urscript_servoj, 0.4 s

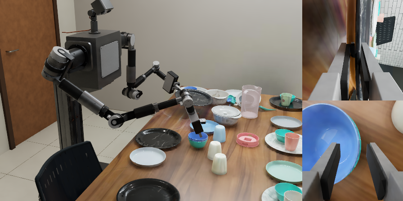R joints 147 -95 -113 -52 34 86 -1, 637 -32 109, 22 40 -89, 46 -85 -26, 22. L joints -88 -90 22 -111 -74 101 -18, 360 606 126, 83 -43 -35, 31 -16 94, 7. Camera 946 -1679 907, -32 88 -34, 94 34 0
servoj([2.5704, -1.6624, -1.9779, -0.9154, 0.5877, 1.4961, -0.0225]) # right
rq_move(185) # right
servoj([-1.5400, -1.5707, 0.3805, -1.9376, -1.2891, 1.7664, -0.3074]) # left
rq_move(234) # left

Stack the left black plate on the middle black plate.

servoj([2.5699, -1.6613, -1.9740, -0.9244, 0.5883, 1.5009, -0.0140]) # right
rq_move(186) # right
servoj([-1.5706, -1.5702, 0.3562, -1.9492, -1.2783, 1.8006, -0.3208]) # left
rq_move(253) # left
